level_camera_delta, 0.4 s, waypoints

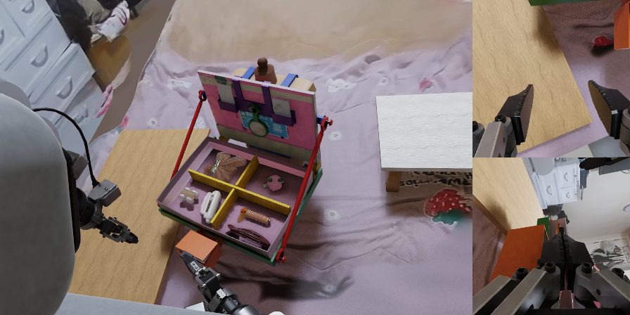R -263 692 350, -64 5 77, 11 -98 15, 5. L -393 648 395, 11 98 18, 86 0 -52, 50. Camera 860, -16 74 66, 98 22 0

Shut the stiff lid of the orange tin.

R499515498516500491495 L499502498499500500499
